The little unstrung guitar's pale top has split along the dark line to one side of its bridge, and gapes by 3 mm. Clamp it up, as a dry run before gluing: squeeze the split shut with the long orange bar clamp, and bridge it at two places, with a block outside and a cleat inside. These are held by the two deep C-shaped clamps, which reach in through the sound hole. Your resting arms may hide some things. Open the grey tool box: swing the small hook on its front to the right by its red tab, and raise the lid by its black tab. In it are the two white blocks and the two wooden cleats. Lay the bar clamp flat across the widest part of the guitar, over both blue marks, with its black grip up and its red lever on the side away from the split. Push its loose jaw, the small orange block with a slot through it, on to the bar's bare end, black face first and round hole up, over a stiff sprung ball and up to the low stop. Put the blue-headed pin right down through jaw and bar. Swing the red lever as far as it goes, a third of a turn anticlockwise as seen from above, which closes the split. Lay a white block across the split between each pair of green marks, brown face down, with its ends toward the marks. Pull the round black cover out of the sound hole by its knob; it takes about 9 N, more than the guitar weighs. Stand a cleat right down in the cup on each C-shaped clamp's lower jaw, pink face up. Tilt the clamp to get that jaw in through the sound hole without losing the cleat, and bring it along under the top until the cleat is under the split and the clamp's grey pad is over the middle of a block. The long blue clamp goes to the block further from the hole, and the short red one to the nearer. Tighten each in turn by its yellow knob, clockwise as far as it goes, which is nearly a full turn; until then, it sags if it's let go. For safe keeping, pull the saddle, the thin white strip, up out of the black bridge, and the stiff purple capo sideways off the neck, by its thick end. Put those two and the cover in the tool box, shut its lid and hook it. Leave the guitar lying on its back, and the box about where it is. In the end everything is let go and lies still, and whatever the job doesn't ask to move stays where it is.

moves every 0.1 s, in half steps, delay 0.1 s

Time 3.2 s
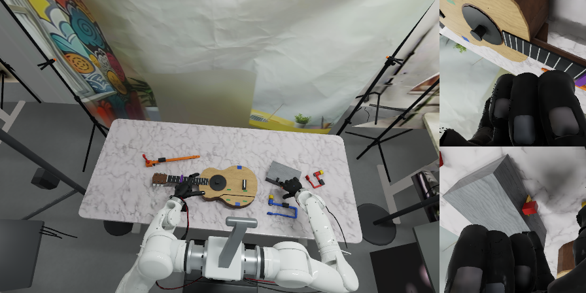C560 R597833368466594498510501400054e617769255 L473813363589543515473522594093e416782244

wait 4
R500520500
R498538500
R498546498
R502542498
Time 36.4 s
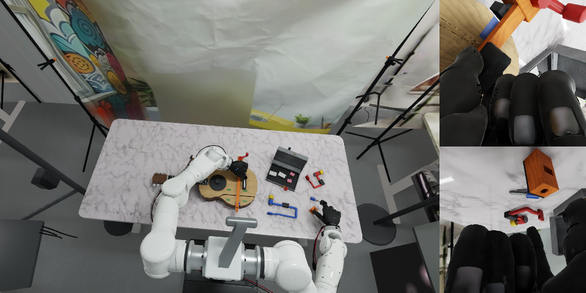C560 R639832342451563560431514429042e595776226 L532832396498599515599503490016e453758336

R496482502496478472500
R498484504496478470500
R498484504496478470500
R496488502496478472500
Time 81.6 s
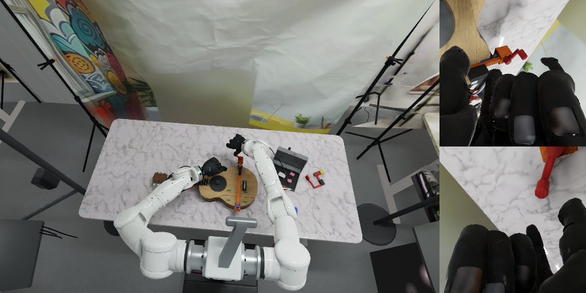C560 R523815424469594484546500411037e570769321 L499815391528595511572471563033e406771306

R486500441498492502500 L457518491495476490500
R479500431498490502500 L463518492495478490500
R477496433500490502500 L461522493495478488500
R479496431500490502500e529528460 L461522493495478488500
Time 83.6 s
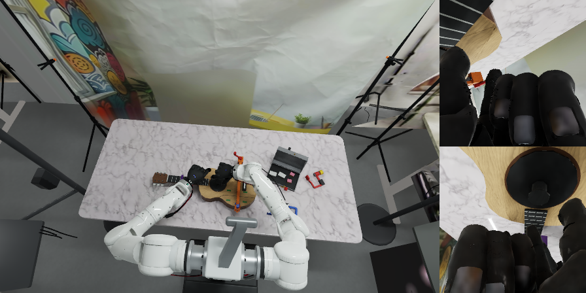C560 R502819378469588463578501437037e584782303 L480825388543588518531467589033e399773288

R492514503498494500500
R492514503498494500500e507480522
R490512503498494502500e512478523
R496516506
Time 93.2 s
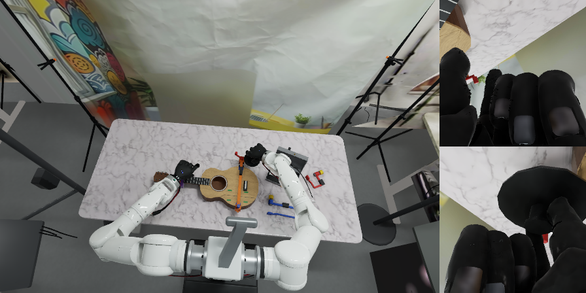C560 R550821413456589489529503404021e600769306 L464814389543588518531467589034e389761286

R538562523500514498490
R536560522500514500490
R529556516500512500490
R523550512500508500490
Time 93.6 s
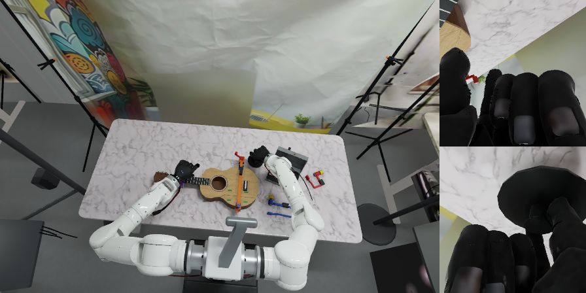C560 R556832417456589493521503402021e597771308 L465814389543588518531467589034e389761286

R517544509500506500490
R513526507
R506522504
R502520504
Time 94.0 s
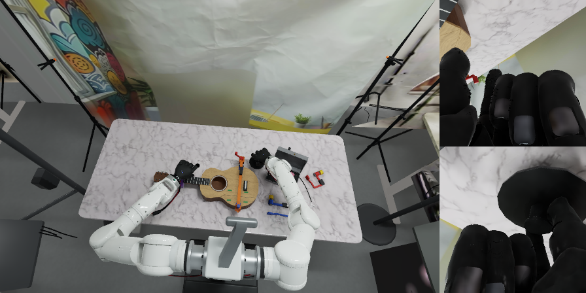C560 R559840418456589494518503402021e594771309 L465814389543588518531467589034e389761286

R502522500
R502518500
R500512502
R500512502
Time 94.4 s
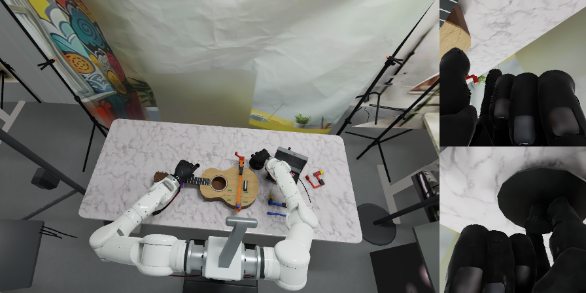C560 R559844418456589495517503402021e591772310 L465814389543588518531467589034e390761286

R500514502
R500516500
R500510500
R502504502
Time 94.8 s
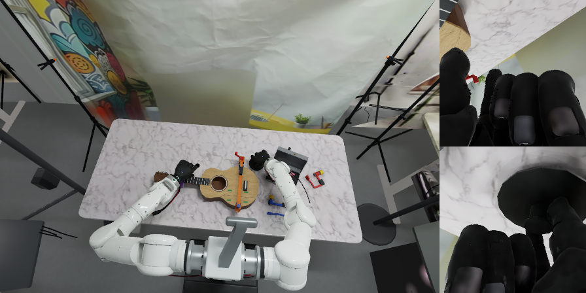C560 R559846418455589495517503402021e590772311 L465814389543588518531467589034e390761286

hold
hold
hold
hold
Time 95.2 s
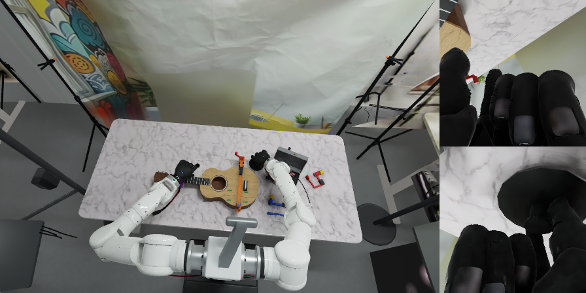C560 R559846419456589495517503402021e589772311 L465814389543588518531467589034e390761286

R498500500500500500524
R500500500500500500524
R500500500500500500515
hold
hold
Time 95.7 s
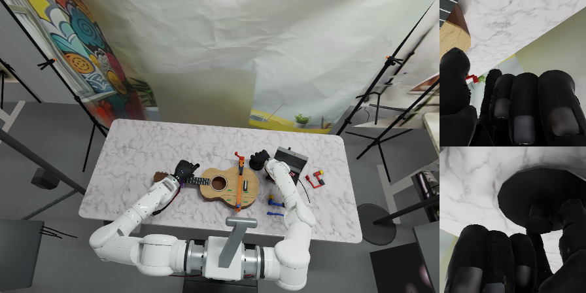C560 R559846419456589495517503402037e590772311 L465814389543588518531467589034e390761286

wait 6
R500480500
R500458500
R506452498502504500500
R510458493502506500500
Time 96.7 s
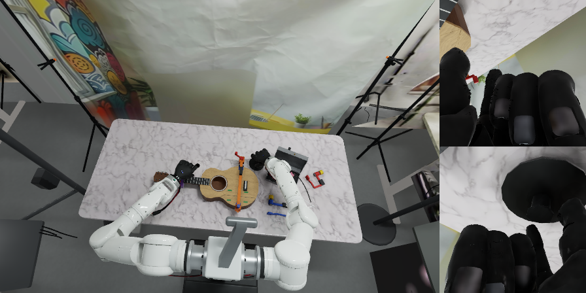C560 R559843418456590494517502402037e592772310 L465814389543588518531467589034e390761286

R527478478502516502500
R542492471504526504500
R553506460502530504500
R551506460504530506500
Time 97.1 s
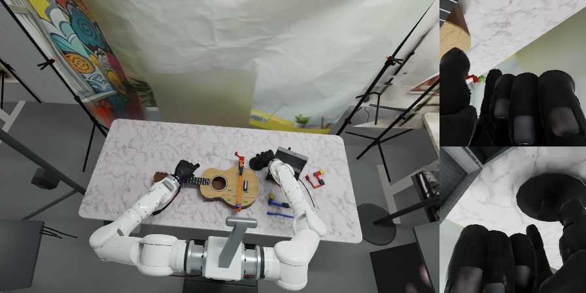C560 R566838415455589502505505400037e599773302 L465814389543588518531467589034e390761286

R550506465504528506500
R542506469502524504500
R534504476502520502500
R519502485502512502500
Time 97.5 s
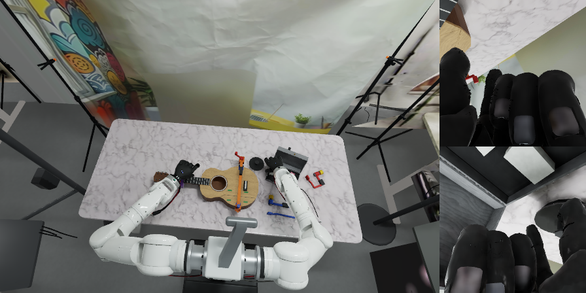C560 R576839408454588514484507402037e605776291 L465814389543588518531467589034e390761286

R515502487502508502500
R519502489502510502500
R521502487500512502500e499510480
R515500489500508502500e499510482
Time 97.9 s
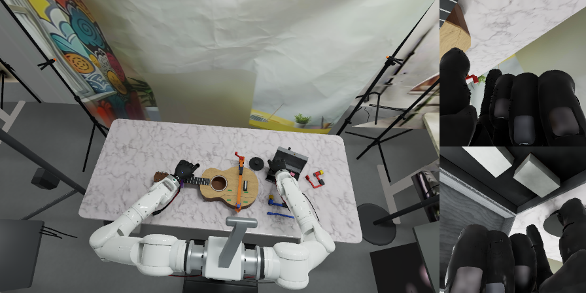C560 R581840405454587519476508403037e606777287 L465814389543588518531467589034e390761286

R511500491502508502500
R514502493502508500500
R513502491500506500500
R516500493500506500500
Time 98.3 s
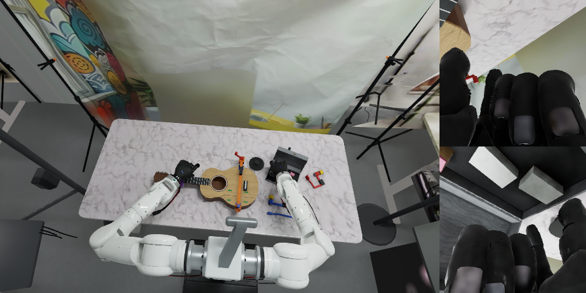C560 R583840403455586522470508405037e606778284 L465814389543588518531467589034e390761286

R510500495
R504500498
R502500498
hold
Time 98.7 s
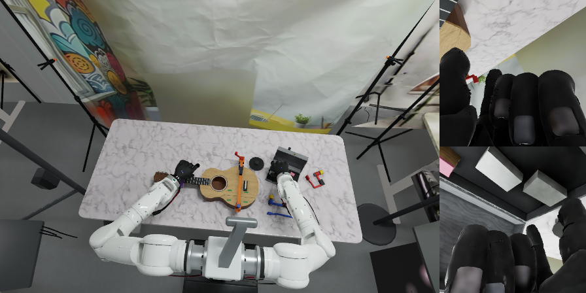C560 R585840403455586523468509406037e606778283 L465814389543588518531467589034e390761286

R504500498
hold
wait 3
R500514500502502502500
R500526500
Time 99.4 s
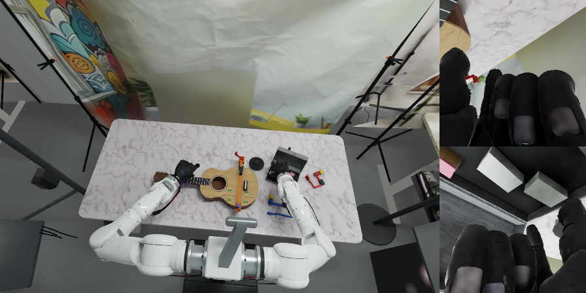C560 R585840402455586524468509406037e606778283 L465814389543588518531467589034e390761286

R500532496
R500520498
R498516498
R498516500
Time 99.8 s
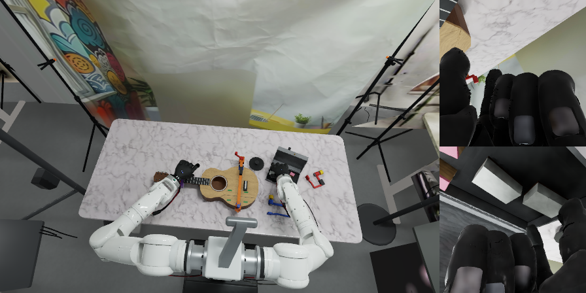C560 R585844402455586525466509406037e605779283 L465814389543588518531467589034e390761286

R498516500
R498516500
R498514502
R498514500
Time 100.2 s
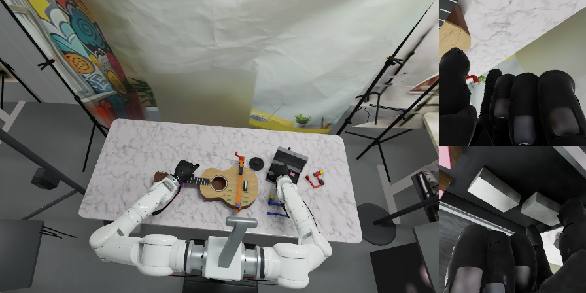C560 R585848402455586525466509406037e604780284 L465814389543588518531467589034e390761286

R498508500
R498504500
hold
hold
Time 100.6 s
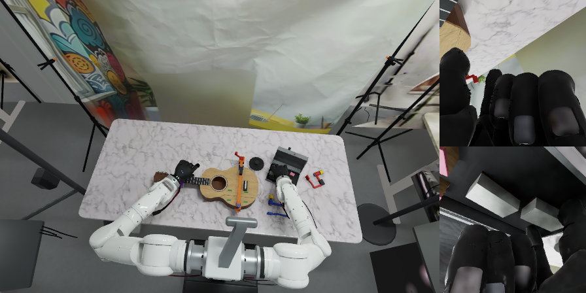C560 R585849402455586524466509406037e603781284 L465814389543588518531467589034e390761286

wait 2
R500500502500500500461
R500500502500500500461
R502502500500500500480
R500502498500500500480
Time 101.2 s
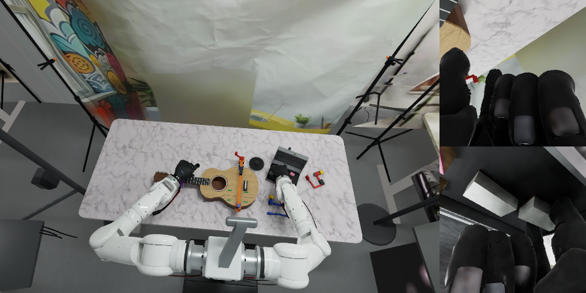C560 R585849402455586525467509406024e603781284 L465814389543588518531467589034e390761286

R500500498500500500480
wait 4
R500478500
R500456500
R496442500502496500490
R490442497502490502490
R477452484502478502490
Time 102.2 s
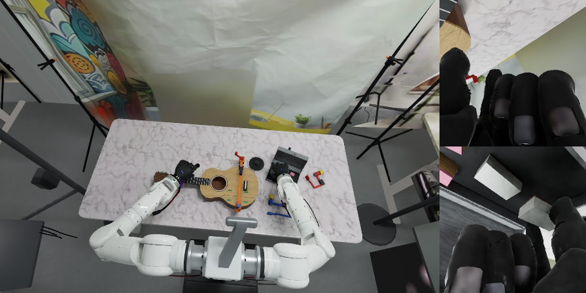C560 R585841401454586523469509405024e607778282 L465814389543588518531467589034e390761286

R468456476502470502490
R466460472502466502490
R466458474504464502490
R466460472504464500490
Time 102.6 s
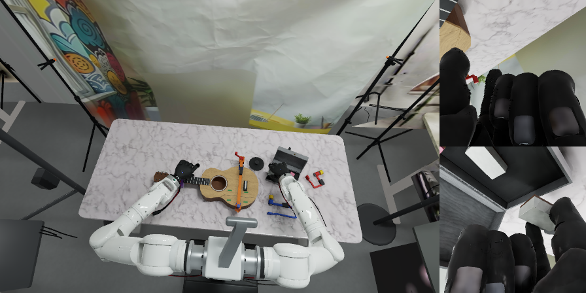C560 R579833396450585513490510401024e613773279 L465814389543588518531467589034e390761286

R464462470502464500490
R464468470502462502490
R464470472502462502490
R466482472502464502490
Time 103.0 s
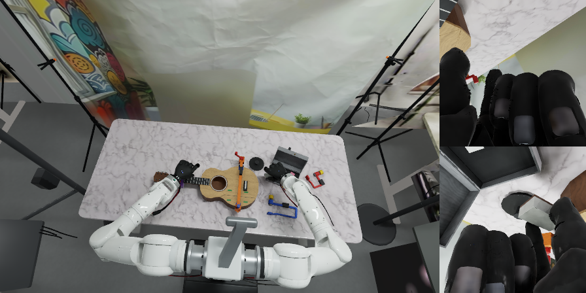C560 R572827389447585500517511402024e617768278 L465814389543588518531467589034e390761286

R466488474504464502490
R470496472502464500490
R472498474502466500490
R470498474502466502490e493506515
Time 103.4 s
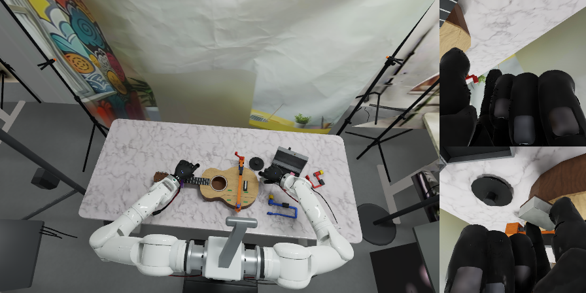C560 R564825383449585487543513411024e618766280 L465814389543588518531467589034e390761286

R468498472502464502490e491506519
R468496474502464502490
R470496476502466502490
R466498474502466502490
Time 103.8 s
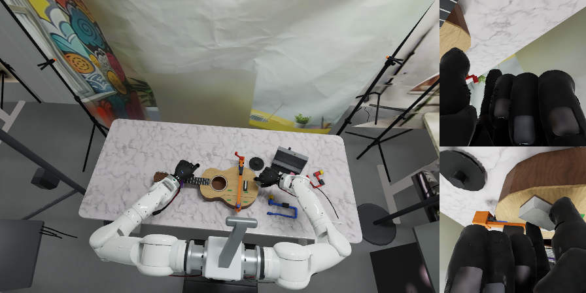C560 R558825376453585475565514426024e617766284 L465814389543588518531467589034e390761286

R466498474502464502490
R466496474500464502490e497480540
R468496474500464500490e499474544
R472500472502464498490
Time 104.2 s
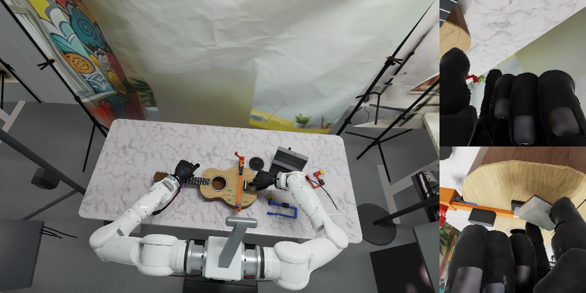C560 R550824370460585464583516446024e615765290 L465814389543588518531467589034e390761286

R468500472502464502490
R479498485500480502490
R483498489500484500490e500474530
R483498483502478500490e498468536
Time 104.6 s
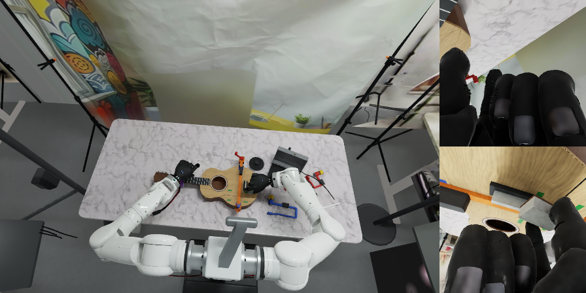C560 R545825365468585458592516464024e613763296 L465814389543588518531467589034e390761286

R483500481500478500490
R489500493500488500490
R490498495500490500490
R491498493500488500490e498476524
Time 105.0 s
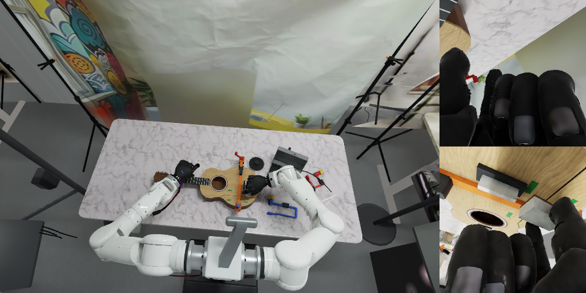C560 R542825362473585455595517475024e613760301 L465814389543588518531467589034e390761286

R487498491500488500490e498472526
R491500493502488498490
R489498493500488500490
R490498495500488502490
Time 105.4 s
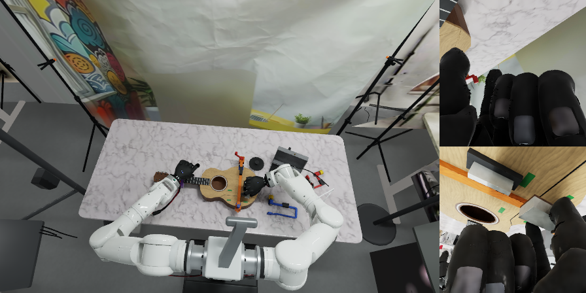C560 R540825359478585453597516484024e612756305 L465814389543588518531467589034e390761286

R494498498502494502490
Re501482510
Re503482510
hold
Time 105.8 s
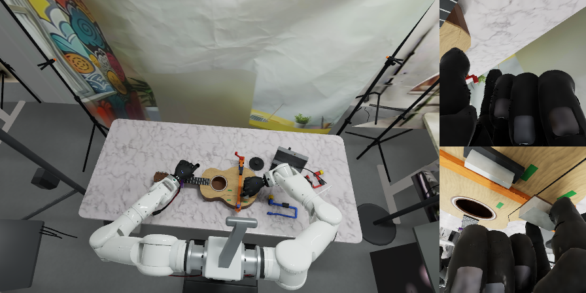C560 R538824359479585452598518488024e611754307 L465814389543588518531467589034e390761286

hold
hold
hold
hold
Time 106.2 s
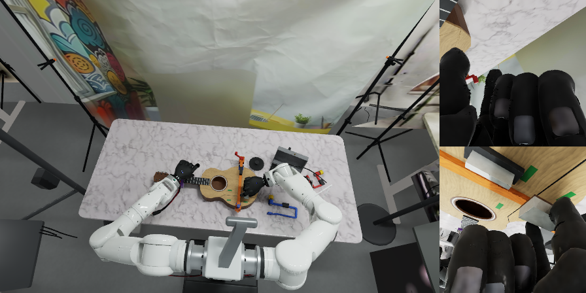C560 R539824359479585452598517489024e611754308 L465814389543588518531467589034e390761286

R502512500
R502522500
R502524498
R502520498498502500490
R502516500e497492508
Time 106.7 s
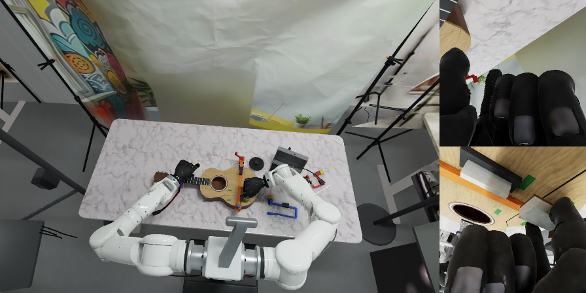C560 R539828359479586453598517489024e610754309 L465814389543588518531467589034e390761286

R502514500e497490510
R502516500
R500516500
R500510500
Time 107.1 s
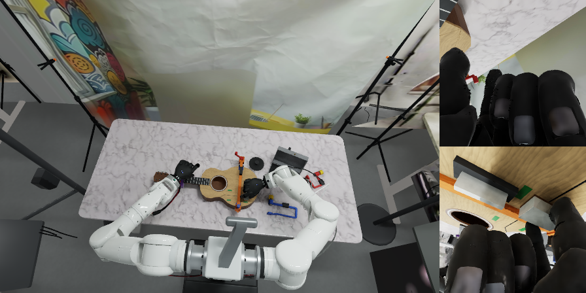C560 R539831359479585452598517488024e609754310 L465814389543588518531467589034e390761286

R502506498
hold
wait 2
R500502500500500500514
R500502500500500500512
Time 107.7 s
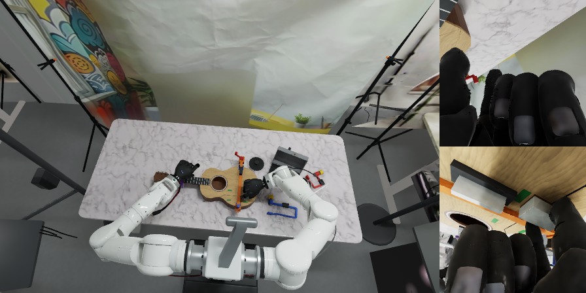C560 R539832359479585452598517488024e609754310 L465814389543588518531467589034e390761286

R498500500500500500509
hold
hold
hold
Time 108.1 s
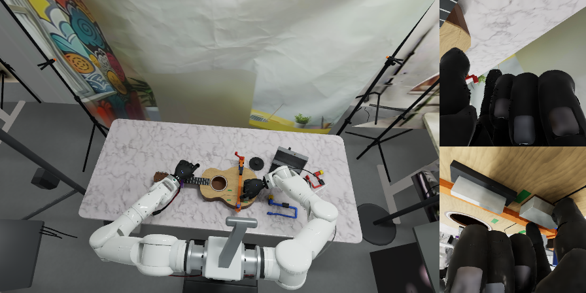C560 R539832359479585452598517488029e609754310 L465814389543588518531467589034e390761286

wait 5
R500478500500500500505
R500454500500500500505
R506448506502504500500
R509454507502510500500
R521474515500520496500
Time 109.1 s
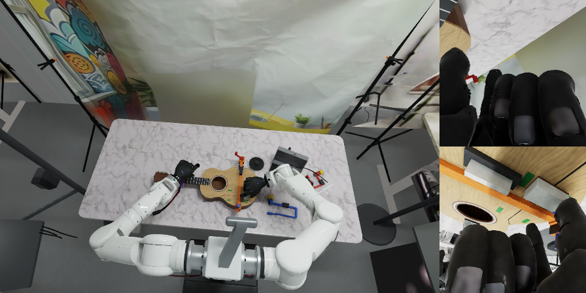C560 R540825359478585453597517485032e612751308 L465814389543588518531467589034e390761286

R529488520500528496500e528478476
R535496520500532494500e530476472
R540500521499534492500
R536498524500534494500
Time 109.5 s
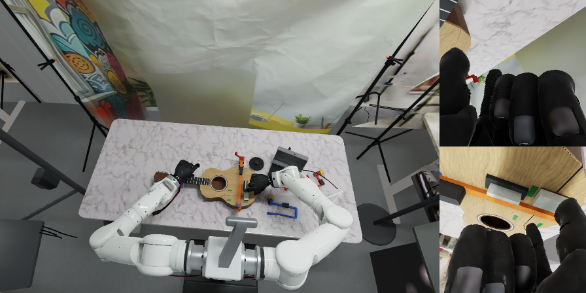C560 R546822364471586458592513464033e618747302 L465814389543588518531467589034e390761286

R536498522500534494500
R536498522500534494500
R536498522500534494500
R536498524500534494500
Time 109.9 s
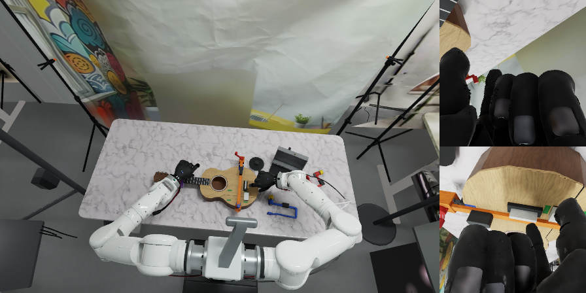C560 R554822369466587465580508441033e623745295 L465814389543588518531467589034e390761286

R536498524500534494500
R536498524500536494500
R536498522500536494500
R536498522500534494500
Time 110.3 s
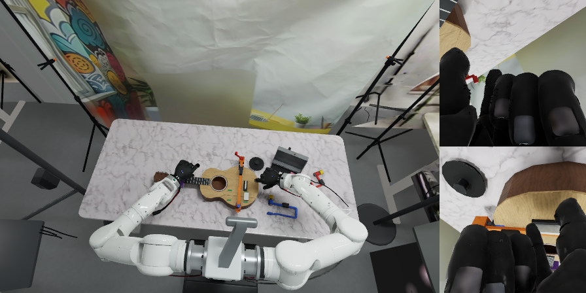C560 R562822374462589475562504422033e626744290 L465814389543588518531467589034e390761286

R536498524499534492500
R536498524499534492500
R534496524500534494500
R536498524500534494500
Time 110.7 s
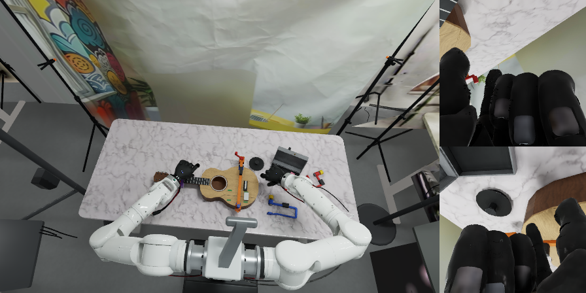C560 R570822380461591484540501408033e627742287 L465814389543588518531467589034e390761286

R536498524500534494500
R536500524500536494500
R536500524500536494500
R534508524500534494500
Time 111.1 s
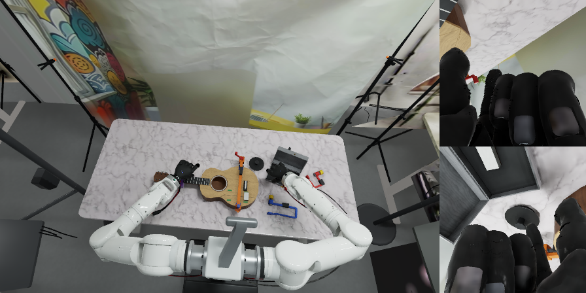C560 R577822384462592493517499401033e628742286 L465814389543588518531467589034e390761286

R534516526500534494500
R536526526500534494500e487530513
R540532527500536494500e483534515
R540538525500536494500
